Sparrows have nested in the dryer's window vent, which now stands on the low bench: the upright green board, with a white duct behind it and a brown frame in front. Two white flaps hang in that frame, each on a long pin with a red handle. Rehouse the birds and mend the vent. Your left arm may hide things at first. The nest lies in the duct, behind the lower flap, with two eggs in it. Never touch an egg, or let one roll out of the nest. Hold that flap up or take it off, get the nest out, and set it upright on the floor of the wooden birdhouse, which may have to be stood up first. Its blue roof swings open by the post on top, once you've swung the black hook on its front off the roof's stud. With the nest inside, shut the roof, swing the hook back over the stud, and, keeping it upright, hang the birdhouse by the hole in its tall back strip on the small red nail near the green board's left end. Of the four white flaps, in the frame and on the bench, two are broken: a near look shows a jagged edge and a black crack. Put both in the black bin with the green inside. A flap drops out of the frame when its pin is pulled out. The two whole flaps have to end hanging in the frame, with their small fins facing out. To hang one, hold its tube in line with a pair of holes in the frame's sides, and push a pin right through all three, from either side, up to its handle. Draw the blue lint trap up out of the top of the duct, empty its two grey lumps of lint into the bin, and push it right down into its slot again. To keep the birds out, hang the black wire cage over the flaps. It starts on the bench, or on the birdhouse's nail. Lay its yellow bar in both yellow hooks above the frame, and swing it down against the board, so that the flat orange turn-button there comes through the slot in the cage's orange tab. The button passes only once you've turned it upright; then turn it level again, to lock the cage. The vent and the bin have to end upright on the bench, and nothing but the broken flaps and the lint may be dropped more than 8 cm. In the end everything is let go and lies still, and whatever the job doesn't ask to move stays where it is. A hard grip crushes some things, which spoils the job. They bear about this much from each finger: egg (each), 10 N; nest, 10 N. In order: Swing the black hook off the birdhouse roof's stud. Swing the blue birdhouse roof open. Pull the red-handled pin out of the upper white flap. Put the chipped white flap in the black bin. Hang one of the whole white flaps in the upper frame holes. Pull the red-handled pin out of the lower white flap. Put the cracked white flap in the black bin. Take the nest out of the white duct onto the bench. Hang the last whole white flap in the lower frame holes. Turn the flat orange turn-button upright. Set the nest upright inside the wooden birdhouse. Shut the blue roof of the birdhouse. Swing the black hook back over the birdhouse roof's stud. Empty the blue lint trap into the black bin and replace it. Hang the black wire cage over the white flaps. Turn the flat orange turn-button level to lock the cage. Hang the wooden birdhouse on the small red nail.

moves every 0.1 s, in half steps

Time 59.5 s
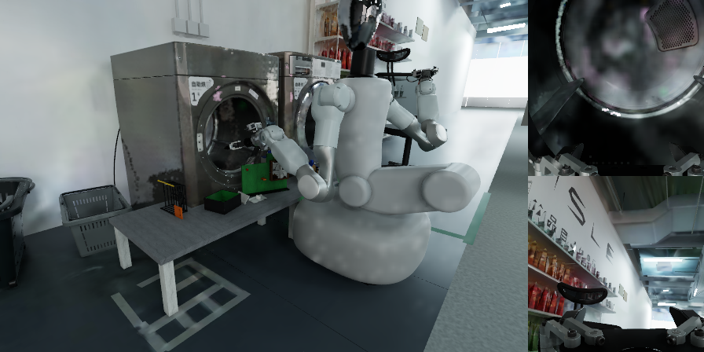C517 R755459717538457582587487453099e709556591 L455568610430530565567496574098e551586490

R479522494494494499500 L522502482503510496500
R458544487489488496500 L542504464506518493500
R453554482487486495500 L548512445502520492500e503442376
R474536488492490498500 L534518462499512496500e484446399
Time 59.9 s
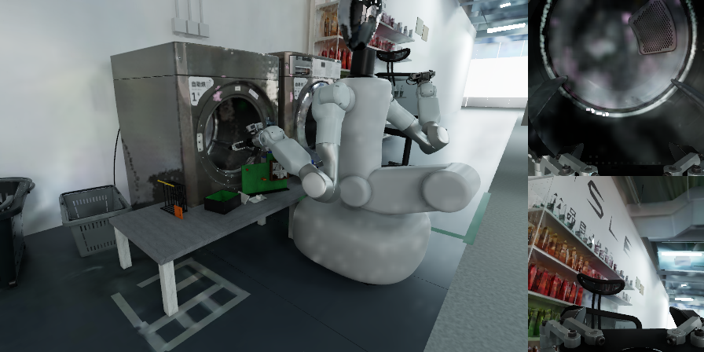C517 R748465715531462587590483461099e707557585 L461566606439529574574487566098e552582479

R472536488490490498500 L535520460496514499500
R458546487488488498500 L550518457499520494500
R453554480487486495500 L552522445500520492500e513414390
R470536488490490498500 L536522463499512494500e495426415
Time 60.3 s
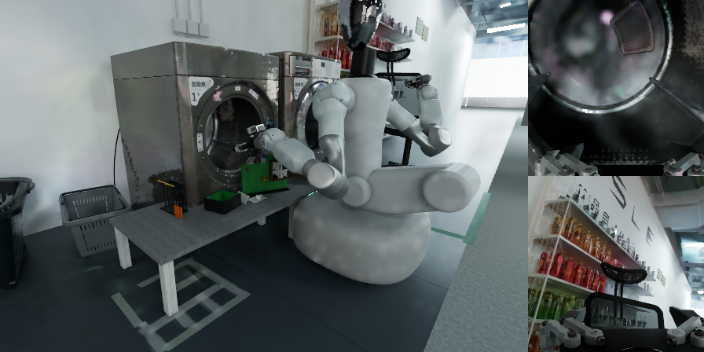C517 R739475712521468592593478471099e705558575 L469567598449528582581483556098e554569460

R474536486492492498500 L539530461495514495500
R458544487489488496500 L550518457500520492500
R452556484486486497500e485494444 L554522448500522490500
R472536488492492498500 L536522463499512494500e518440453
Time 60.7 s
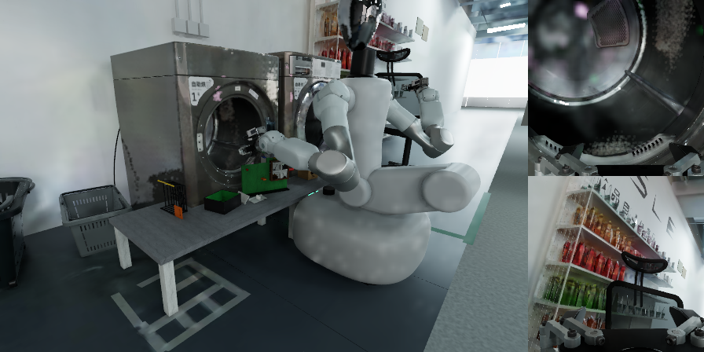C517 R732483709513475596595474480099e702558567 L478568591461527588587479545098e558557449

R472538488490492498500 L535526460497512493500e521442457
R456548487487486495500 L550520457500520492500
R451554482487484495500 L550522447502520490500
R474534488492492498500 L532522462500510492500
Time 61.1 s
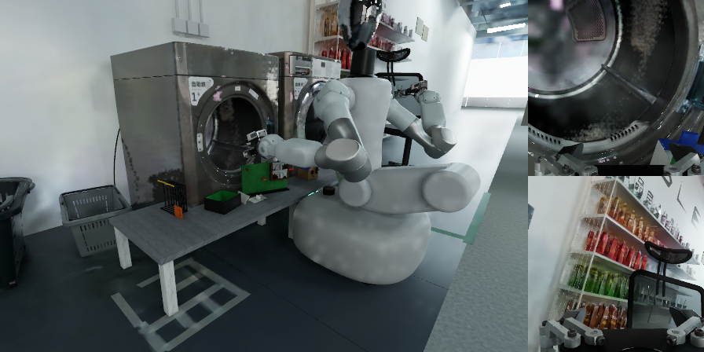C517 R724490707504481598595471490099e700557561 L486568585474526593591475533098e562548442

R474536488492492498500 L530524461498510491500
R456548487488486498500e482506478 L547514459502518492500
R453556482484486497500e479508475 L550520447502518492500
R472532488492492498500 L530520463499510494500
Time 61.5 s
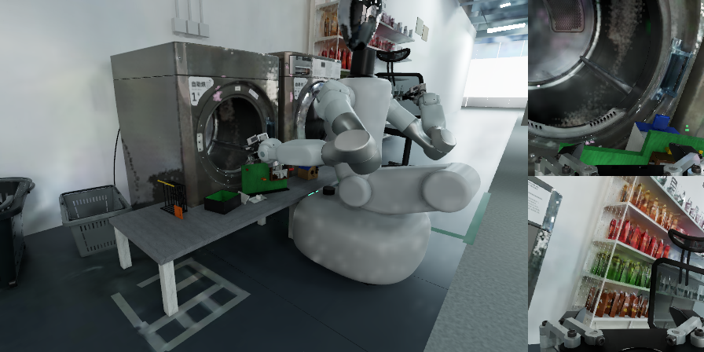C517 R716499704496490599595468501099e697557556 L495571576486525596593470521098e568540439

R472532488492492498500 L530526465495506497500
R458546485489486496500 L547526463494512501500
R450556484487484495500 L554534456492514500500
R471536490492492498500e486508491 L533526470494508499500
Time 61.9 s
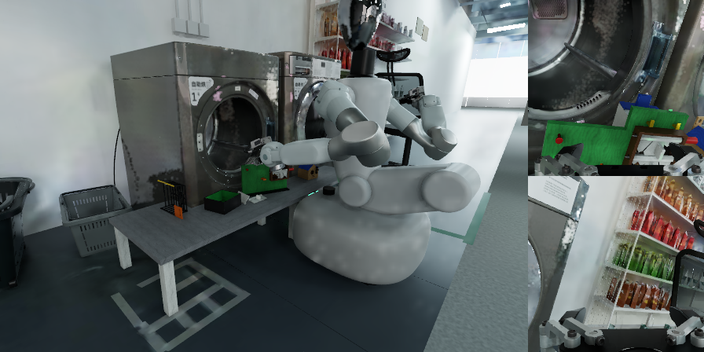C517 R709507701487496599594466511099e695556552 L502574571494528596595472514098e572534437

R469536490490492498500e485510493 L529532477489502504500
R458544485488486498500 L537540479483502511500
R453552482487486495500 L546542477483504511500
R472534488492492498500 L532528484491502504500
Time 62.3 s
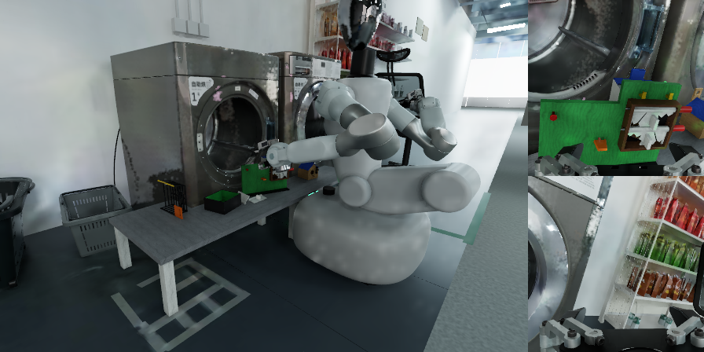C517 R701516699479504598591465521099e692556549 L509582566494537593597480514098e577529436

R468534487492490498500 L525528489489500506500
R458546485488486498500e489506492 L527538489483498513500
R453556482487486495500e488506491 L535538491483498513500e538480504
R469532490492492498500 L526524493491498506500
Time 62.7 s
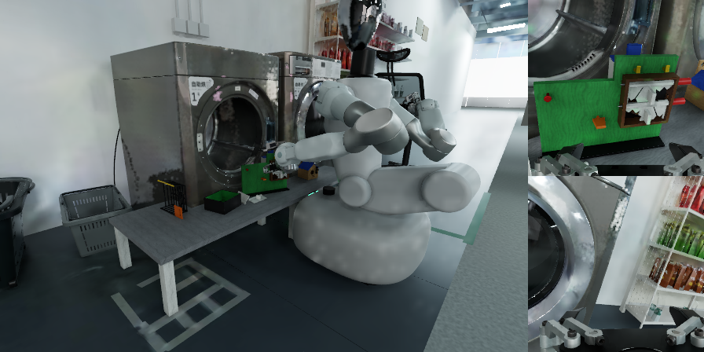C517 R693524696471512595588465531099e691557547 L514589564490546588598490517098e582525436

R468534489490490498500 L522522494491498506500
R456546485488486498500 L524534491485498513500
R451554482486484497500e491502492 L533538490483500513500
R470534488490490498500e492508500 L524522495489500506500
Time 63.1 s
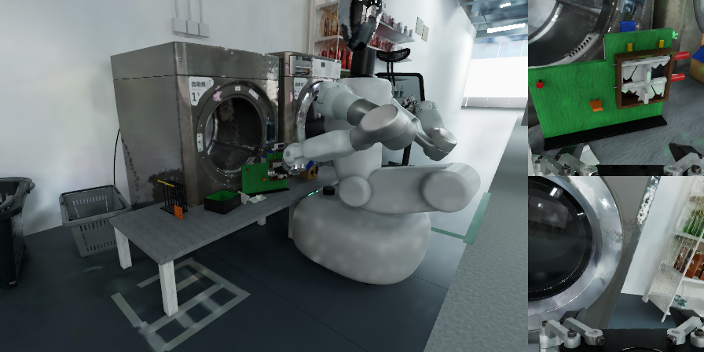C517 R685533693463520591584466542099e690555545 L518595563485553583598500518098e586523436

R469530490492492498500 L513506499
R456544485491488496500 L504502499
R447554481487484495500
R468536489490490498500
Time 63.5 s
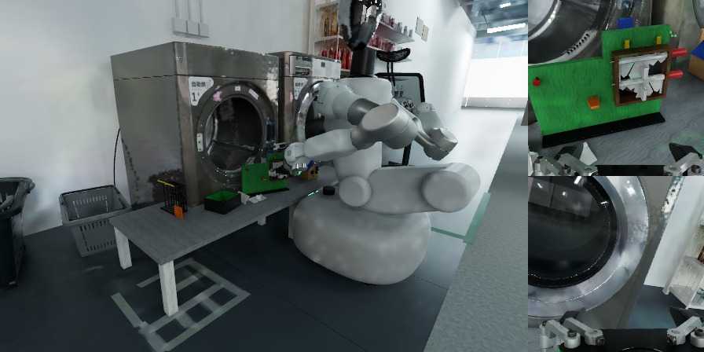C517 R678540690457527586580467550099e690555544 L519595563485554583598501518098e586522436

R468534489492490498500
R456546485488486498500
R449554481486484497500
R468534489492490498500
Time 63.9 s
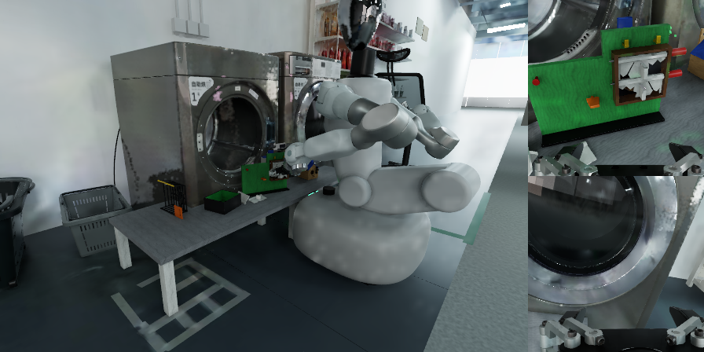C517 R670549687450534580575470559099e691553543 L519595563485554583598500518098e586522436

R466532489490490498500
R456544485489486496500
R446552483487482495500
R464532488490490498500
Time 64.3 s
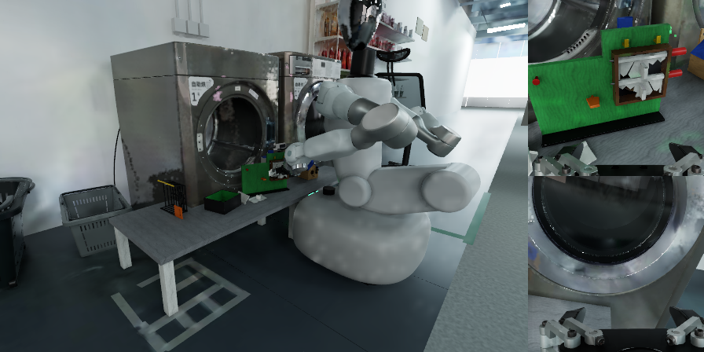C517 R663557685445541573569473567099e692551543 L519596563485554583598500518098e586522436

R464532488492490498500
R456546485489486496500
R447554481487482495500e529466508
R464532486492488498500e526466503
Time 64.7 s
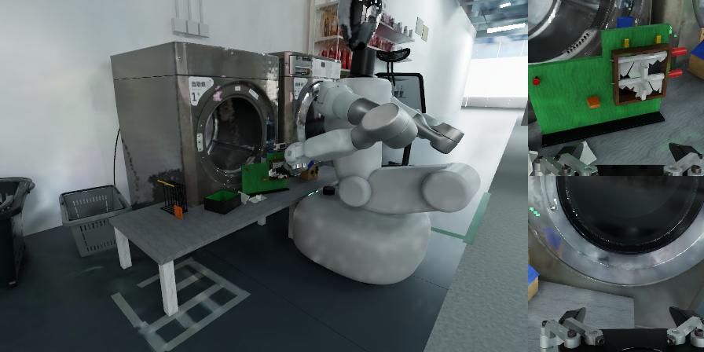C517 R654566681440548564562477575099e696547544 L519596563485554583598500518098e586522436

R464532486490490498500
R456544485488486498500
R446550483486482497500
R466534489490490498500e527470516
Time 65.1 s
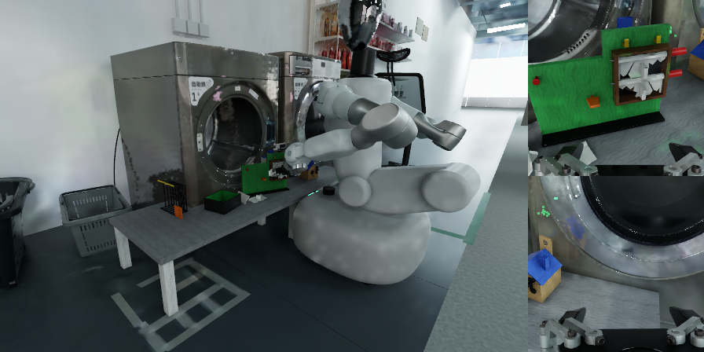C517 R647574679436553555555482582099e700544548 L519596563485554583598500518098e586522436

R466534487493490496500e531464517
R455546482489486496500
R445552480486482497500
R466532489492488498500
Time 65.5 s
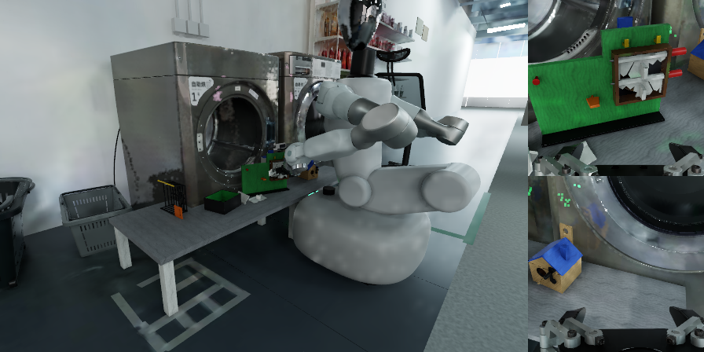C517 R639581676433558546548486587099e705540552 L519596563485554583598500518098e586522436

R468532489490490498500e526480530
R459546483489486496500e532478543
R451550480487484495500
R468534487490490498500
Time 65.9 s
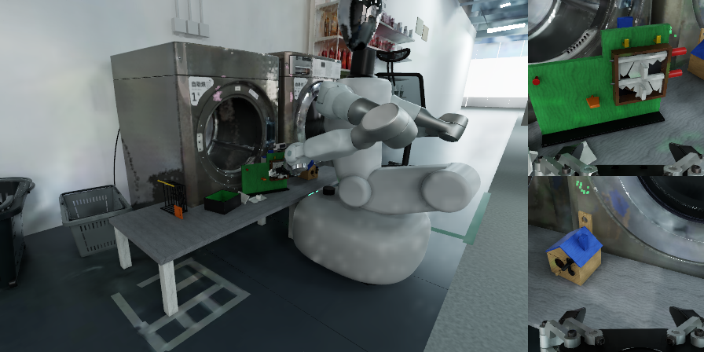C517 R631590672431563535539492592099e711537560 L519596563485554583598500518098e586522436

R473526492494492499500
R475528493494492499500
R475524491494492499500
R481522494494494499500
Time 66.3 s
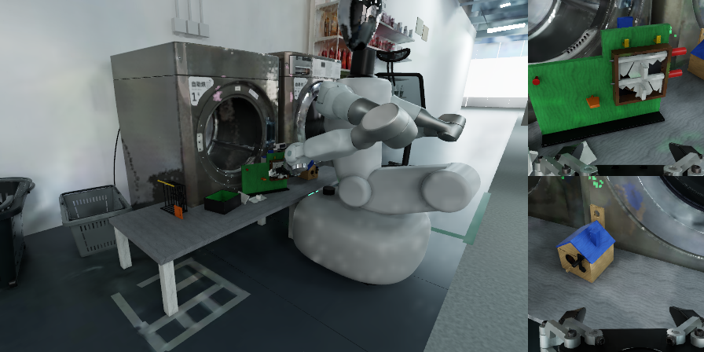C517 R627594671430565530535495594099e712538564 L519596563485554583598500518098e586522436

R483518494494494499500e511494525
R486514497496496499500e512492523
R491512496496496497500
R491512494
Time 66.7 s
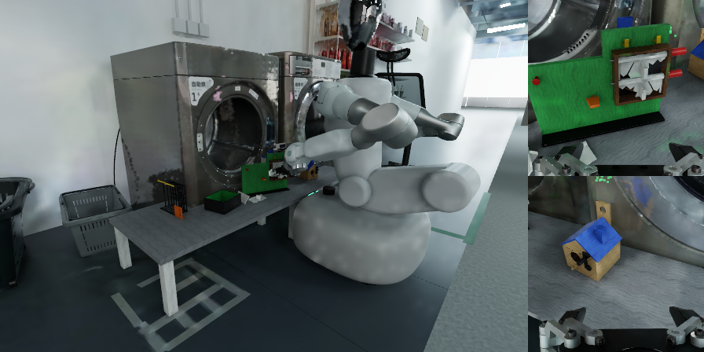C517 R624597670430566525532498595099e714537569 L519596563485554583598500518098e586522436

R491512496498496500500
R489512496496496499500
R492508498
R496504499
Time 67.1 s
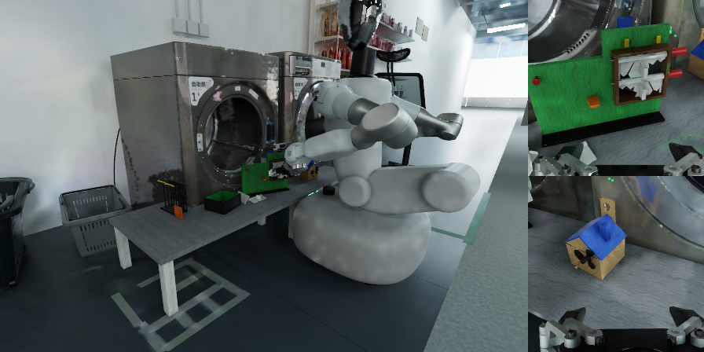C517 R623599669430567523530499595099e715538571 L519596563485554583598500518098e586522436

hold
hold
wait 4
R482508490496512511460
R463514480491522523460
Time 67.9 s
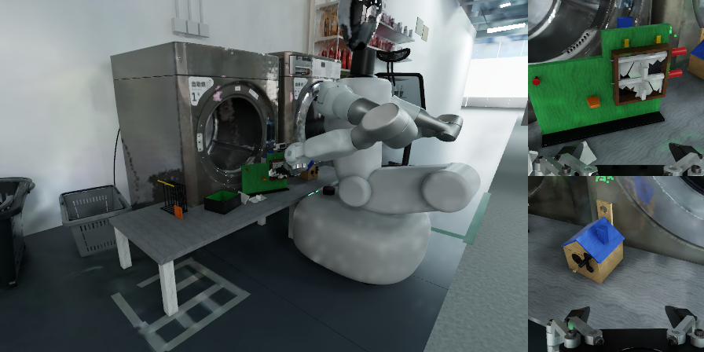C517 R620600669428564526535502594080e713540568 L519596563485554583598500518098e586522436

R455520470486528528460
R455520472486528528460
R453520470486528528468e464514439
R455520472488528528480e470502447
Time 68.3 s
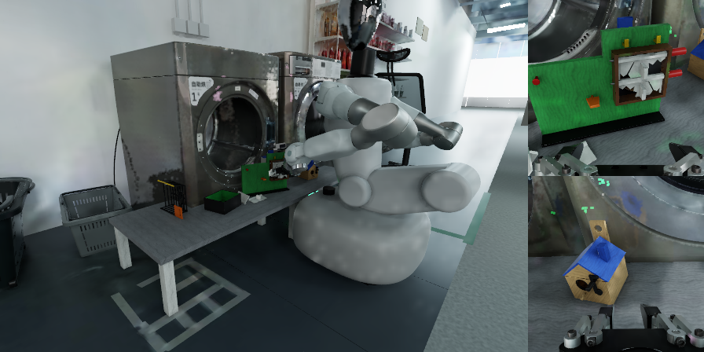C517 R612603665423553535550516585034e705546557 L519596563485554583598500518098e586522436

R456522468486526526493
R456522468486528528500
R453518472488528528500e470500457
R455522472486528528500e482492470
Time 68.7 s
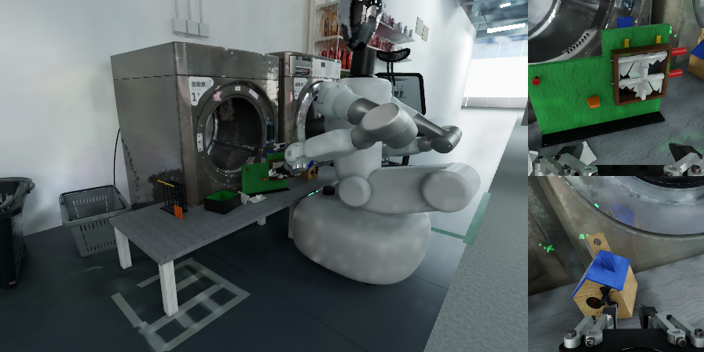C517 R602607660422540548561535571027e697547546 L519596563485554583598500518098e586522436

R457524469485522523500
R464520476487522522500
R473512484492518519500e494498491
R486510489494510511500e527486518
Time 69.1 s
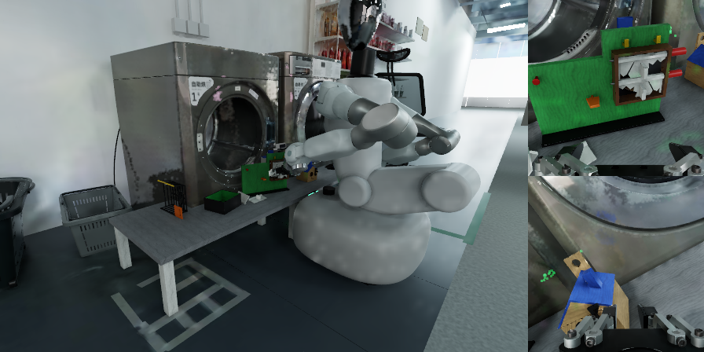C517 R596610657424532557565548559027e693548542 L519596563485554583598500518098e586522436

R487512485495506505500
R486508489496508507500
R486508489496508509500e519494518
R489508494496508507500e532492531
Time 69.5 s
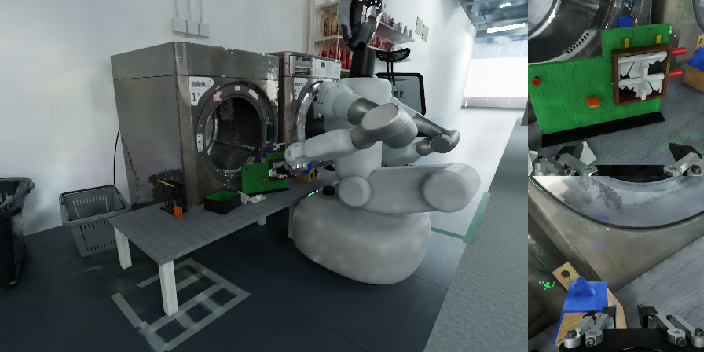C517 R593611655426529560565553554027e696548544 L519596563485554583598500518098e586522436

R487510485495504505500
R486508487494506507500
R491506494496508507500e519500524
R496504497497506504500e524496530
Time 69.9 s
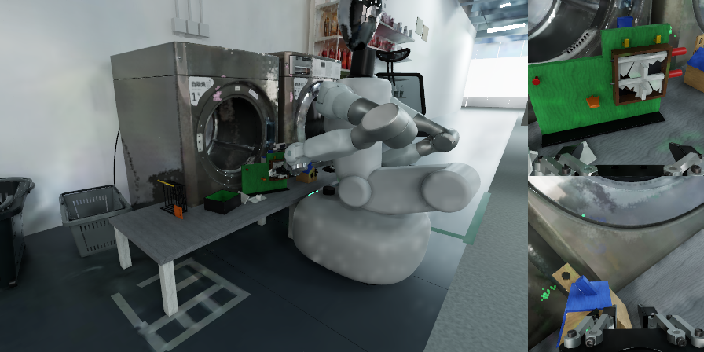C517 R591612654428527564565557550027e698547547 L519596563485554583598500518098e586522436

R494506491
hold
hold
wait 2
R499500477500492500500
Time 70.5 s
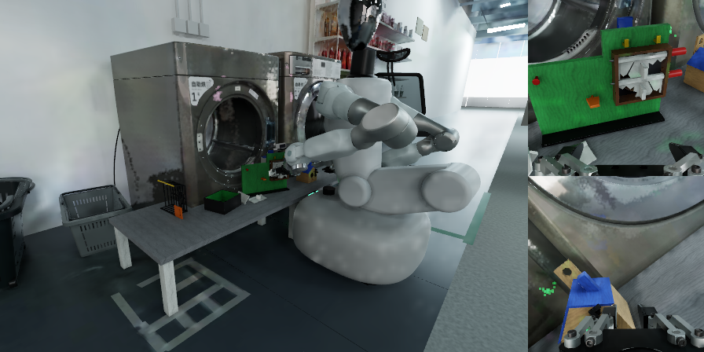C517 R590613653427528563565557550027e700547549 L519596563485554583598500518098e586522436

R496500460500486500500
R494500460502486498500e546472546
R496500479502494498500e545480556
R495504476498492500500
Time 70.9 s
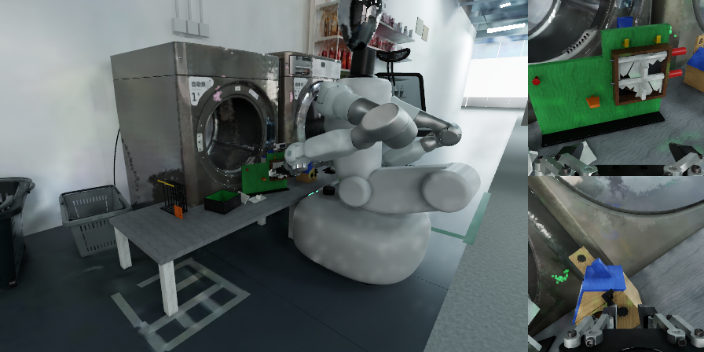C517 R590612647423528557561556555027e707542556 L519596563485554583598500518098e586522436

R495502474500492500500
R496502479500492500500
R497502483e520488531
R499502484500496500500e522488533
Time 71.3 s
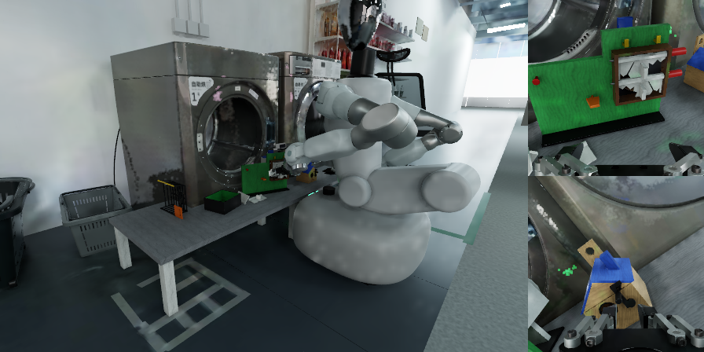C517 R589612643420528554559557558027e710540560 L519596563485554583598500518098e586522436

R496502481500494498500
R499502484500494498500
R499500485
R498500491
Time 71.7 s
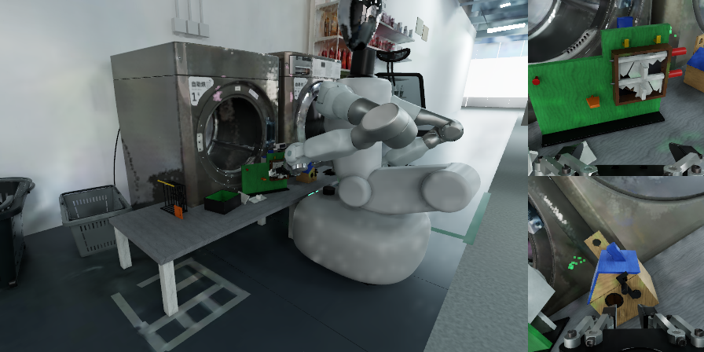C517 R589613640419529551558556560027e711538562 L519596563485554583598500518098e586522436

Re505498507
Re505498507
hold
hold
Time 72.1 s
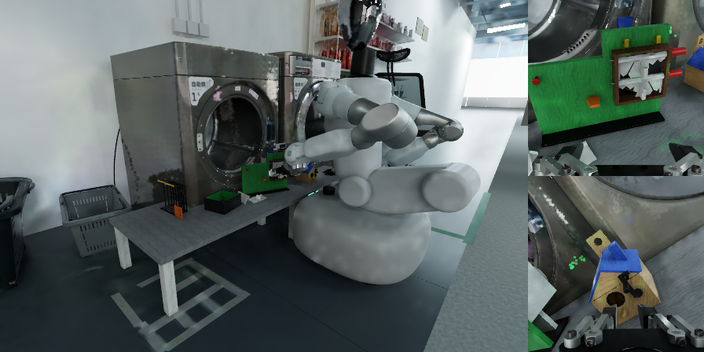C517 R588613639419528551557556560027e712539563 L519596563485554583598500518098e586522436

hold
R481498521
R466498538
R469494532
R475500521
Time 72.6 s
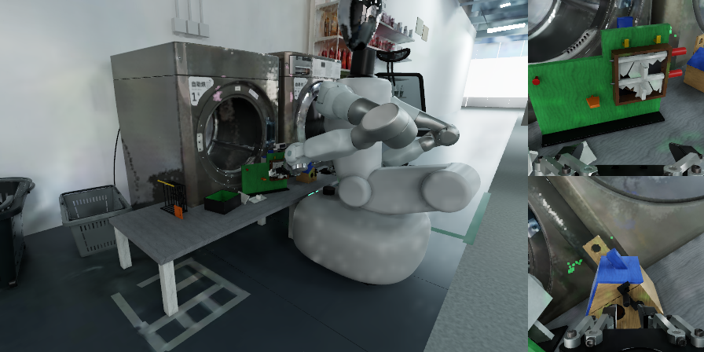C517 R583613645419528551558556560027e710544566 L519596563485554583598500518098e586522436

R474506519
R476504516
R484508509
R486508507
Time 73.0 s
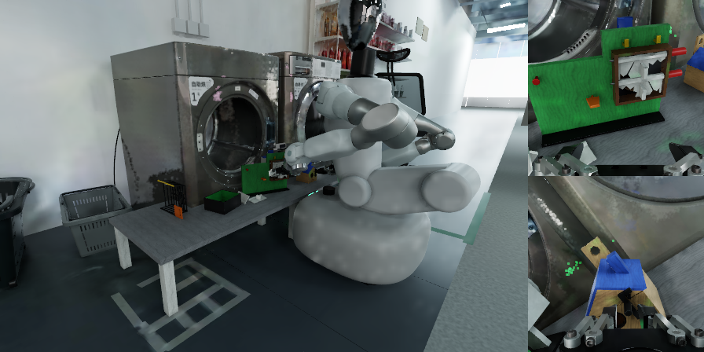C517 R579614648419528551557556560027e708549568 L519596563485554583598500518098e586522436

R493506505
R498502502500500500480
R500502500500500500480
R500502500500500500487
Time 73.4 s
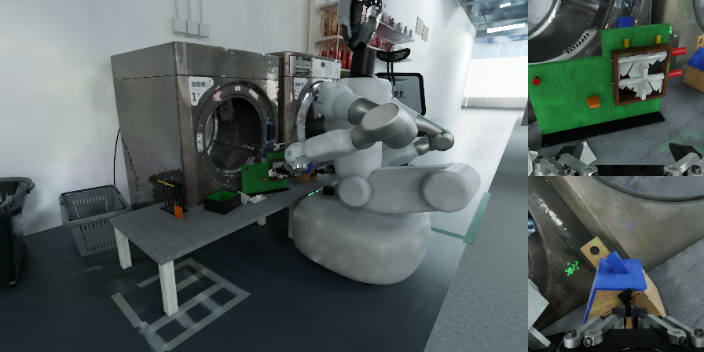C517 R578614648419528551557556560010e708550568 L519596563485554583598500518098e586522436

hold
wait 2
R498502498510500490500
R497504495523500478500
R495504495526500475500
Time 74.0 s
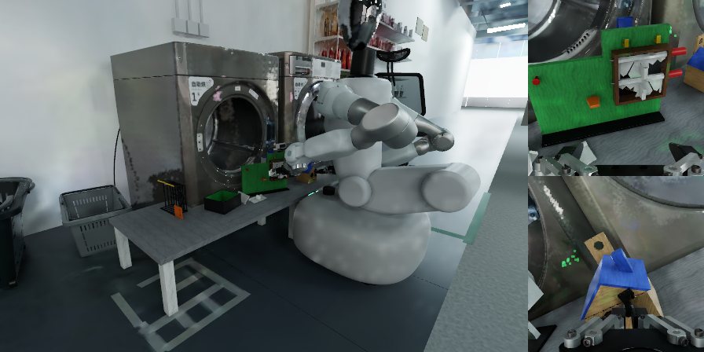C517 R577614648422530554562542566010e707551567 L519596563485554583598500518098e586522436

R495506495526502475500
R497506495526502475500
R497506493524502474500e496506501
R497506493524500474500e498508508
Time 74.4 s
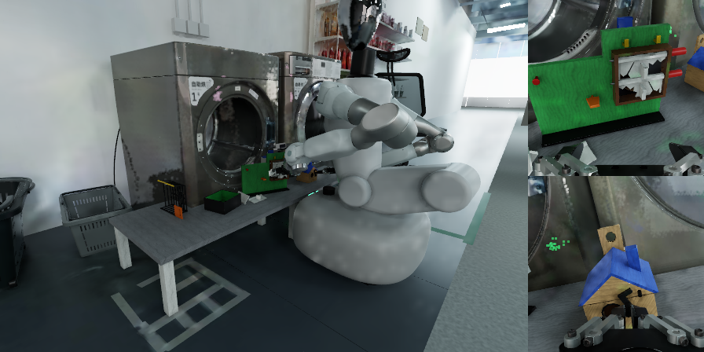C517 R577615648428533561568518571010e705552565 L519596563485554583598500518098e586522436

R494508491524498474500
R495506493513500486514
R497502495502500498514
R498498498500500500511
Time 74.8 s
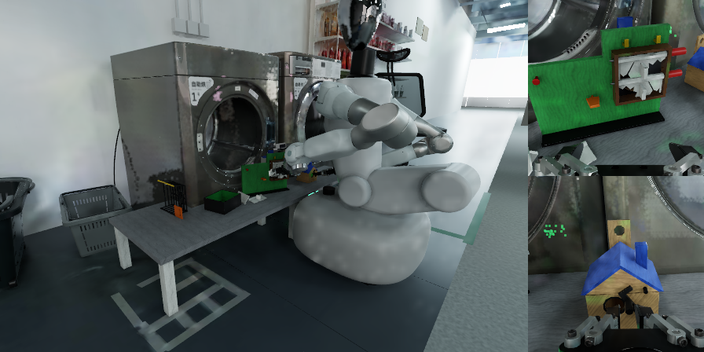C517 R577617646431534564569503572021e704553565 L519596563485554583598500518098e586522436

R498496500
R498496500
R500496502
R500496502
hold
